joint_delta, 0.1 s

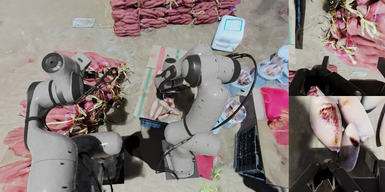R joints -22 24 23 -141 -15 151 14, 421 -190 25, -19 3 -98, 3 100 2, 56. L joints 3 -63 7 -161 4 126 6, 346 278 428, 46 1 -89, 1 100 2, 89. Camera -167 7 1138, 47 -3 -88, -7 -100 0

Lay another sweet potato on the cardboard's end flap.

R526519478516475502532501
